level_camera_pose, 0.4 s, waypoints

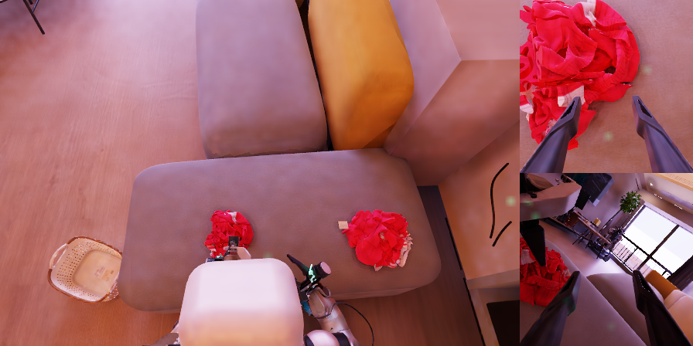R 69 947 171, -71 -30 64, 64 -64 42, 42. L -80 1021 228, 2 73 69, 100 0 -4, 42. Camera 1120, 0 90 44, 100 0 0
R517737293429470564564436542042 L480755307502573569600500496042

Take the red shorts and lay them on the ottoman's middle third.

R517737293429470564564436541043 L481762305500577564600501499042
